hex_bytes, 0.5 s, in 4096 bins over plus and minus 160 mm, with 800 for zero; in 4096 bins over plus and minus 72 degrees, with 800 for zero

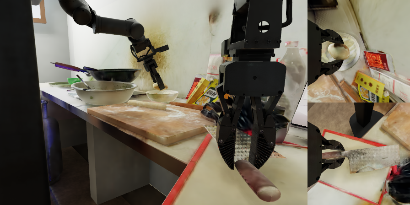R 141 153 327, 0 100 1, 99 0 -14, 28. L 36 130 1174, 42 90 9, 22 0 -98, 61. Camera 208, 0 18 98, 100 0 0

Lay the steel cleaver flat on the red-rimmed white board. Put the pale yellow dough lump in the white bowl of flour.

6898E98647FE7FE802FFF7FA7FE80F7FF800802A81
